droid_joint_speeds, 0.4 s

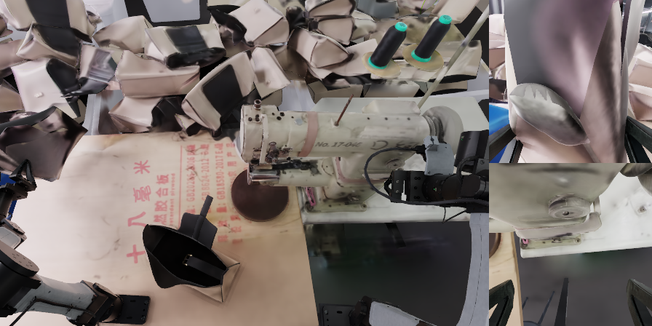R joints -12 77 97 -83 -5 -11, 276 -384 297, 45 0 -89, 0 -100 0, 98. L joints 59 96 40 49 49 -5, 322 635 188, 98 17 -7, 18 -97 17, 88. Camera -1 -2 867, 48 0 -87, 5 -100 3

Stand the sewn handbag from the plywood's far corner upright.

[0.00, 0.00, 0.00, 0.00, 0.00, 0.00, 0.00, 0.11, 0.15, -0.19, 0.53, 0.18, 0.37, 0.51]
